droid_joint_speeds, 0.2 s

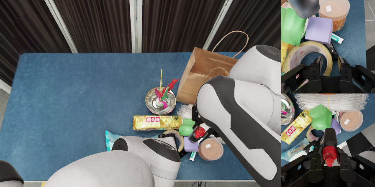R joints 15 -17 -14 -147 9 114 -11, 352 -205 215, -27 20 -94, -60 -80 0, 27. L joints -42 16 -12 -141 -122 166 102, 297 -140 48, 10 -56 -82, -98 -18 0, 34. Camera 199 -23 872, 38 3 -92, 4 -100 -1

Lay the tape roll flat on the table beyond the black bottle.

[0.00, 0.00, 0.00, 0.00, 0.00, 0.00, 0.00, 1.00, 0.00, -0.01, 0.00, 0.00, 0.00, 0.00, 0.00, 0.60]
